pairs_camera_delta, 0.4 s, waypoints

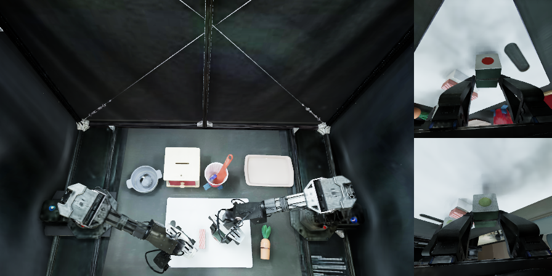R 43 397 1125, -29 62 73, 74 63 -25, 36. L -86 403 1139, 13 25 96, -76 -60 26, 36. Camera 1244, 2 -42 -91

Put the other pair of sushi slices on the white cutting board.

R: position x=+4 y=+10 z=+15 rotation rx=+0.1 ry=+0.7 rz=-1.3 grip=-36 | L: position x=-3 y=+3 z=+2 rotation rx=+0.5 ry=+0.4 rz=+0.0 grip=-36
